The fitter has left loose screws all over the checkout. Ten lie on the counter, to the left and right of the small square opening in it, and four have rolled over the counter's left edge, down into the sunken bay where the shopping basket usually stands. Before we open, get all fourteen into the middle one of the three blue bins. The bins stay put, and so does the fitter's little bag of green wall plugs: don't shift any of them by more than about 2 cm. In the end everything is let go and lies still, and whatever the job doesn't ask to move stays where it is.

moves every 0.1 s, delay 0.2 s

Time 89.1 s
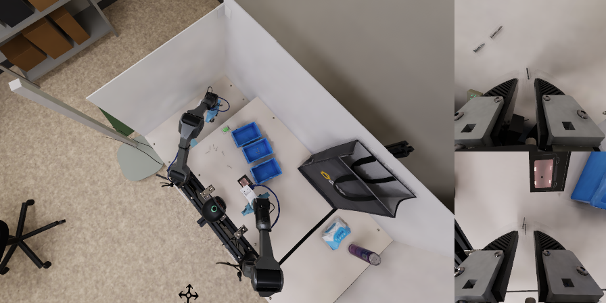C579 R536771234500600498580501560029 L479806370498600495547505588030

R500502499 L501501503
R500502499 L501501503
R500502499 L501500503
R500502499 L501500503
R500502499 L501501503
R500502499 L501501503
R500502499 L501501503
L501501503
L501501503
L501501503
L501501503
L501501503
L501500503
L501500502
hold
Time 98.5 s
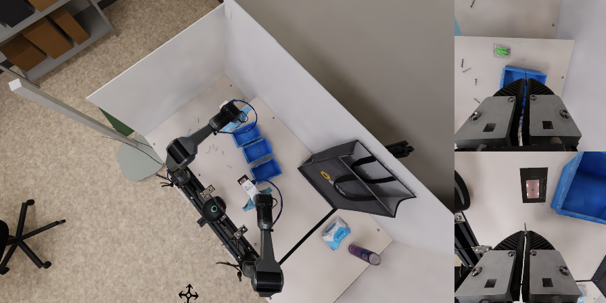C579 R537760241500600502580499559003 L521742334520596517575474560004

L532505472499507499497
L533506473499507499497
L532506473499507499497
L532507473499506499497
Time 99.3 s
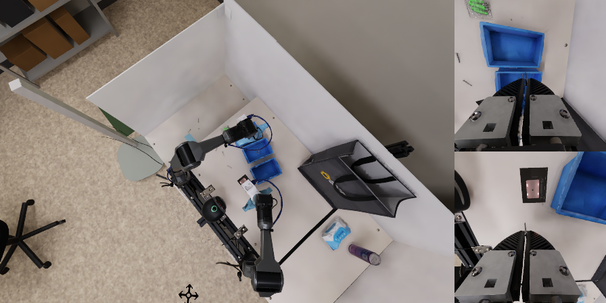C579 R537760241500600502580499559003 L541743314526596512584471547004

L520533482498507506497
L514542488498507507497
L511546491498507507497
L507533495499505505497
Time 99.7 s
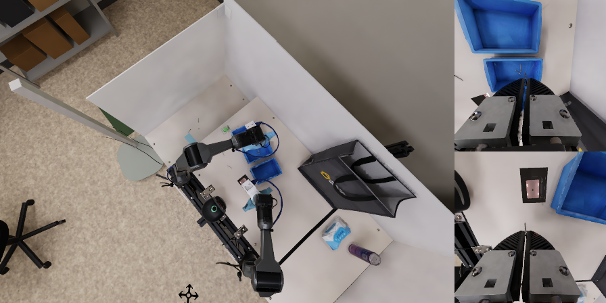C579 R537760241500600502580499559003 L547751308521597508588477542004

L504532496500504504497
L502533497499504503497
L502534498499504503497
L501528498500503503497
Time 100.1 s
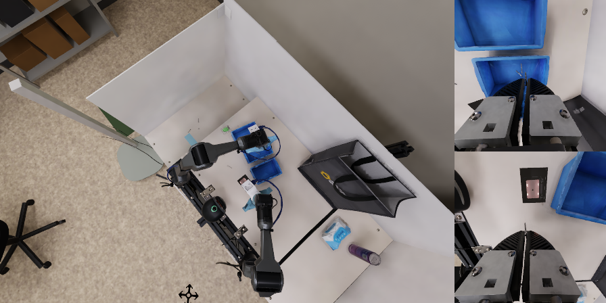C579 R537760241500600502580499559003 L548758307519598507590480539004

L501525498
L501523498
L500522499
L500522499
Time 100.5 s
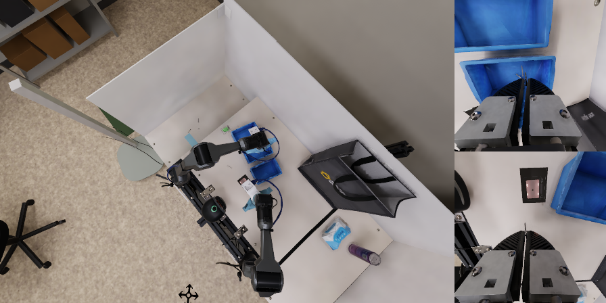C579 R537760241500600502580499559003 L548764307518598507591481537004

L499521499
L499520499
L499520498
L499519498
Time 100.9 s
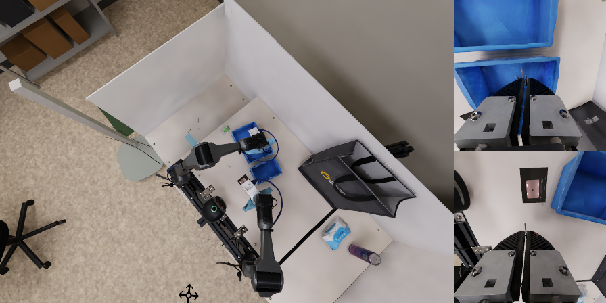C579 R537760241500600502580499559003 L548767307518598507591481537004

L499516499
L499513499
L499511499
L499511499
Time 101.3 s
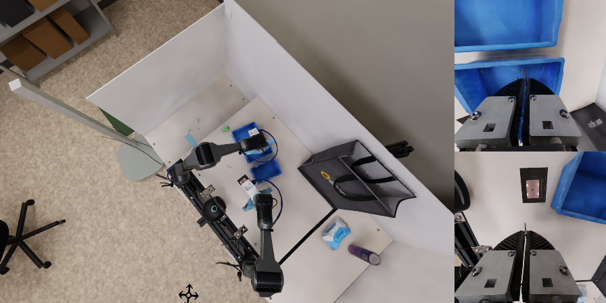C579 R537760241500600502580499559003 L549769307518598507591481537004

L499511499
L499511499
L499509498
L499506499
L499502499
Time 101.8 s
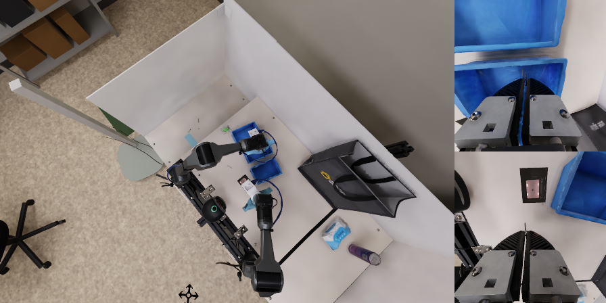C579 R537760241500600502580499559003 L548771307517598507591482537004

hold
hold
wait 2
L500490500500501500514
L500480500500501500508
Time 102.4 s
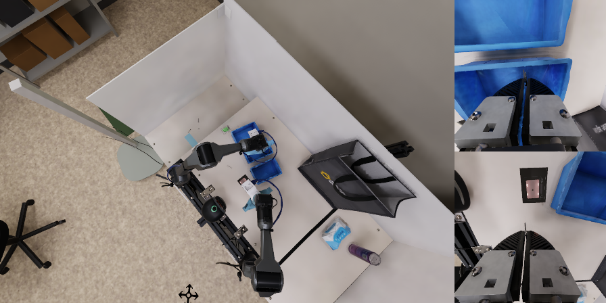C579 R537760241500600502580499559003 L548772307516598506591482537005

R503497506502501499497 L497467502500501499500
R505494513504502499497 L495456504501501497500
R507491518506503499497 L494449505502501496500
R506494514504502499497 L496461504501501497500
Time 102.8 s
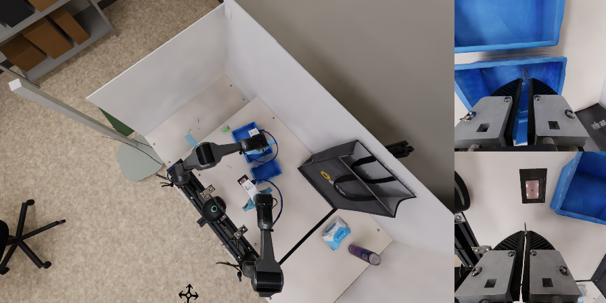C579 R537759242500600504581498559003 L547766306516598506592482535011

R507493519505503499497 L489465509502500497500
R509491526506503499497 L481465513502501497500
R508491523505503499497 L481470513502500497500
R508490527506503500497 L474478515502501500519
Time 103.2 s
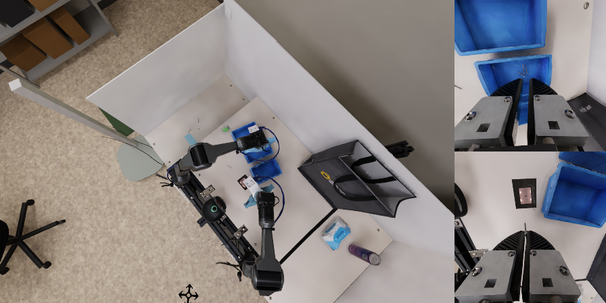C579 R539756248500600509582495557003 L545755308520598508592478533011

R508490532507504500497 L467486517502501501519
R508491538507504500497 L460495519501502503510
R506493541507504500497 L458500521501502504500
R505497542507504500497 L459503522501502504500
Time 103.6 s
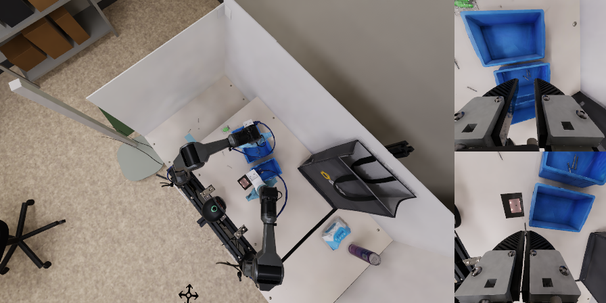C579 R542752261502598517584489553003 L534750314519598510593478530030

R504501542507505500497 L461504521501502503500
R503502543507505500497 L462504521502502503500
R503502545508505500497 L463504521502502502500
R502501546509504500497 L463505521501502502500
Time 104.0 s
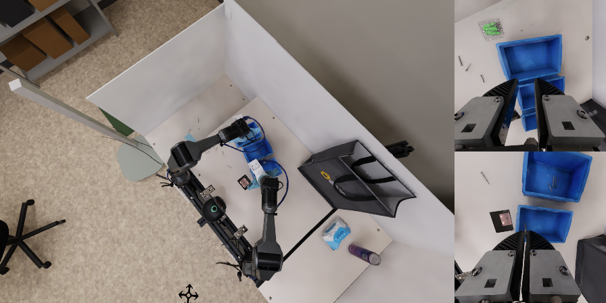C579 R544753274502597523587487548003 L521752321514598510595484528030

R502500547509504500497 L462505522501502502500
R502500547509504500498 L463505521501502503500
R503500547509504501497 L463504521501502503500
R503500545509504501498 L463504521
